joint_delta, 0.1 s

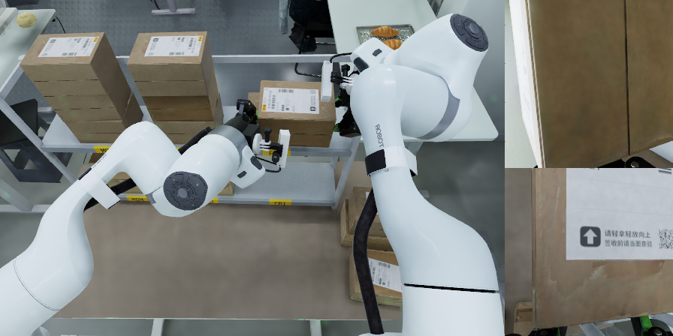R joints 9 -12 -12 -85 21 93 -91, 535 -364 533, 34 39 -86, 94 -6 35, 54. L joints -86 15 41 -75 35 140 36, 542 -173 537, 86 -29 -43, -44 4 -90, 0. Camera -7 -210 1118, 56 6 -82, 2 -100 -6

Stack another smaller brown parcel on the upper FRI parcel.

R507614497625546482507501 L584546474547456531539501
